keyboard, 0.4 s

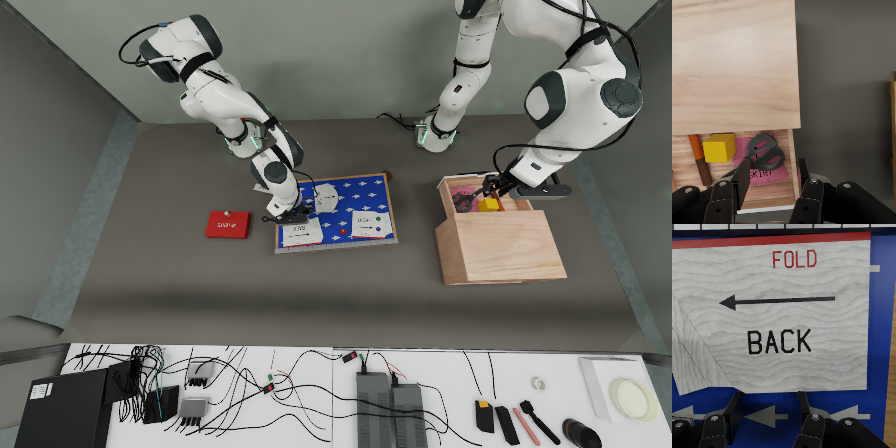R -196 914 362, 1 100 0, -100 1 -7, 49. L 468 657 328, 0 100 0, -100 0 1, 44. Camera 1054, -4 94 33, 100 4 0

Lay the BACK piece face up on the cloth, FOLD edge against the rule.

R> d1 f1 s8 L> x1
